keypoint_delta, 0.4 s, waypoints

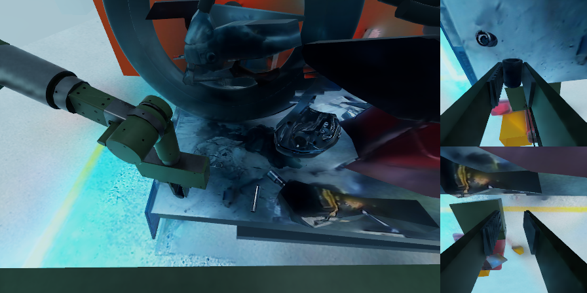R 407 333 125, 0 100 0, 100 0 -9, 31. L -102 510 250, 0 100 1, 98 1 -22, 24. Base. Head 0 52. Camera 555, 0 79 61, 100 0 0

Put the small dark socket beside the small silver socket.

R500500500504500500495500500 L499516501487500503518500496 B500500500 E500499
